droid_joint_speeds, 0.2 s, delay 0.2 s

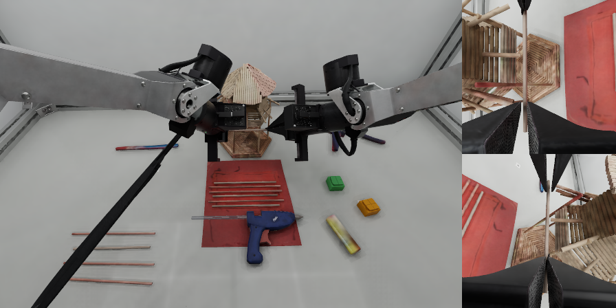R joints 11 113 66 4 -32 -79, 461 -103 118, 49 64 -59, 76 1 65, 3. L joints -35 118 84 -15 -8 64, 459 12 122, 61 -26 -74, -77 0 -64, 9. Camera 37 -3 475, 69 0 -72, -1 -100 -1

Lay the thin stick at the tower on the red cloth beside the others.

[0.05, -0.11, -0.23, 0.04, 0.05, 0.08, 1.00, 0.11, -0.50, -0.60, 0.08, 0.12, 0.06, 0.73]
